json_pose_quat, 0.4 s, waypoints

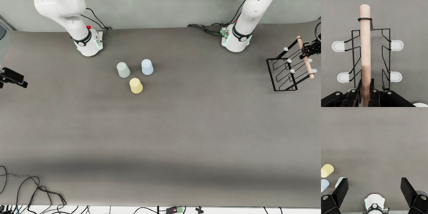R 531 -519 444, -5 -1 -100, -1 -100 1, 88. L 281 740 241, -1 -3 -100, 0 -100 3, 16. Camera 798 34 936, -34 -4 -94, 0 100 -4
{"right": {"position": [0.531, -0.519, 0.444], "rotation": [0.005, 1.000, -0.005, -0.027], "gripper": 0.088}, "left": {"position": [0.281, 0.740, 0.241], "rotation": [0.013, 1.000, -0.001, -0.004], "gripper": 0.016}}

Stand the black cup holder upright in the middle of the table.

{"left": {"position": [0.272, 0.742, 0.280], "rotation": [-0.001, 1.000, 0.003, 0.000], "gripper": 0.000}}
